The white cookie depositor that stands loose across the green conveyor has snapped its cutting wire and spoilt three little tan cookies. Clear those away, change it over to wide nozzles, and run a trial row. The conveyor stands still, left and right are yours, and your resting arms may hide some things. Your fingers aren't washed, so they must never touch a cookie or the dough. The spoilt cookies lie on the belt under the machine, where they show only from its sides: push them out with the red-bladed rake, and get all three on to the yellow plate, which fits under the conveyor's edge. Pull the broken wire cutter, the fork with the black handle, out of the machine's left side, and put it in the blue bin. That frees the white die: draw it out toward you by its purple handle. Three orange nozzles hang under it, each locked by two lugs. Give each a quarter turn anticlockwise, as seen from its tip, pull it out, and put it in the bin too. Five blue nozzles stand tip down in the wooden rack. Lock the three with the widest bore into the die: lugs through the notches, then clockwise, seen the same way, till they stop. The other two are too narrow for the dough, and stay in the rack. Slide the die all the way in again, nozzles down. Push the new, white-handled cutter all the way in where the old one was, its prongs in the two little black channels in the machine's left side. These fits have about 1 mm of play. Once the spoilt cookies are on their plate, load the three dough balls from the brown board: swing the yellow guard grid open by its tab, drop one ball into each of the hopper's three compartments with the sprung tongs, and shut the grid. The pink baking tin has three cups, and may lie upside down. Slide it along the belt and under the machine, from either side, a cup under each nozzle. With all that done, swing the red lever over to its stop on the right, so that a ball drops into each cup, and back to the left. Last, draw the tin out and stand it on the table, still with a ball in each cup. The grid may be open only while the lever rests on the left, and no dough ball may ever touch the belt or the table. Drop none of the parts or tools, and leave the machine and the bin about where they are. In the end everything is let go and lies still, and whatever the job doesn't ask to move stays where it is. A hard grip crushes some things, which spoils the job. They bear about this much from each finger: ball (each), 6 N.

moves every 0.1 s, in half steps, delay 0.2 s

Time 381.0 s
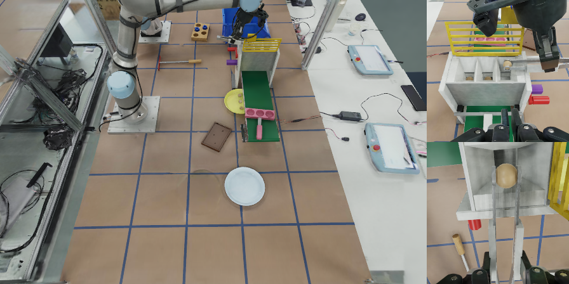C560 R524678502464593504492501400032 L550659537498571430400500502007

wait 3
R500498500500500500506
R500498500500500500506
R500498500500500500506
R502498500500500500506
hold
hold
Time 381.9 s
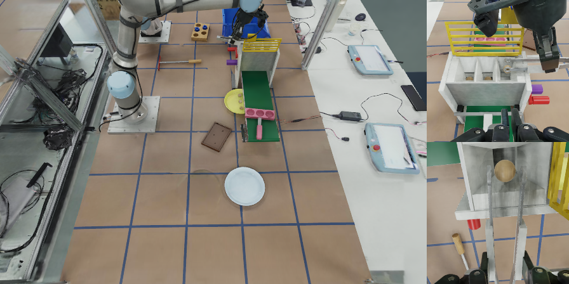C560 R524679502464593504492501400037 L550659537498571430400500502007

hold
hold
hold
hold
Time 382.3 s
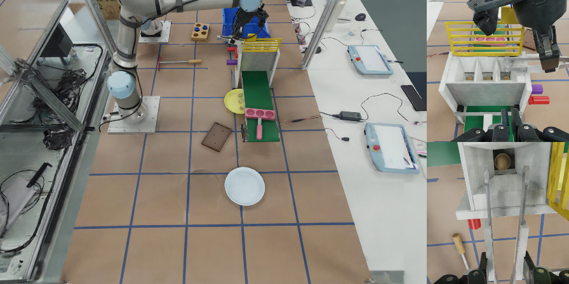C560 R524678502464593504492501400038 L550659537498571430400500502007

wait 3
R458478495498502502500
R382440486494504508500
R340422481492506512500
R358430482494506510500
R398450488496504508500
R440472493
R470484497
